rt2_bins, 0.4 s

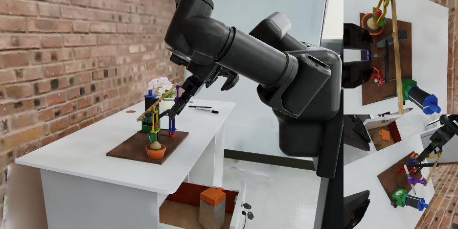R 320 -279 191, 40 69 -61, 87 -50 0, 82. L 407 -2 142, 55 0 -84, 0 -100 0, 22. Camera 55 958 423, 34 -90 -27, -94 -35 0

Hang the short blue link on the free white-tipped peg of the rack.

0 128 128 128 128 128 128 1 130 128 129 128 128 128 255
